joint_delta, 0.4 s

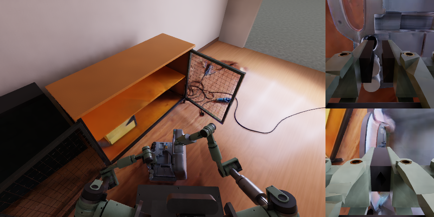R joints 149 -97 -93 -82 30 108 47, 506 4 375, 24 48 -85, -3 -87 -50, 0. L joints 49 81 -39 -93 -40 96 -70, 419 198 153, 6 -8 -99, -1 -100 8, 9. Camera -97 78 1455, 67 3 -74, 3 -100 -1

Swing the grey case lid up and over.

R500502501500500500500500 L566453442370560418469491
